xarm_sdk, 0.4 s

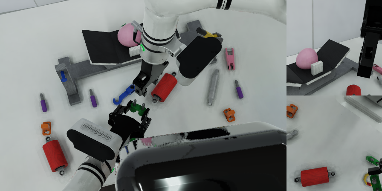R 323 -18 184, -5 8 -100, -57 81 10, 32. L 289 18 129, 67 -59 -45, -64 -76 4, 38. Camera 16 71 922, 36 -9 -93, -24 -97 0
right.set_servo_cartesian([322.8, -17.8, 184.0, 174.4, 0.3, -145.0])
right.set_gripper_position(504)
left.set_servo_cartesian([288.7, 18.2, 128.8, 175.1, -63.5, -35.7])
left.set_gripper_position(587)

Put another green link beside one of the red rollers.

right.set_servo_cartesian([324.5, 1.7, 181.0, 172.4, 0.0, -138.2])
right.set_gripper_position(490)
left.set_servo_cartesian([293.3, 11.1, 127.2, 176.5, -71.4, -37.4])
left.set_gripper_position(0)
